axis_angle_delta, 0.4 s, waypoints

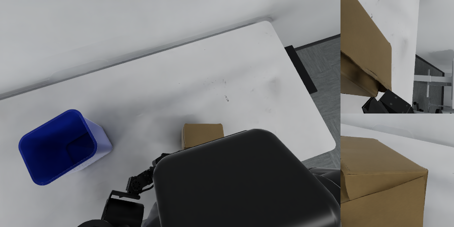R 95 -137 176, 70 54 -47, -36 -30 -88, 30. L 135 -5 176, 23 -91 -35, -97 -24 0, 0. Camera 154 46 859, 21 -6 -97, -28 -96 0

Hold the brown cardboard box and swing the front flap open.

right position: -0.1 0.5 0.3; rotation: 0.84 0.49 -0.22 1.2; gripper: 3.1
left position: 0.0 0.0 0.0; rotation: -0.69 0.73 -0.05 0.1
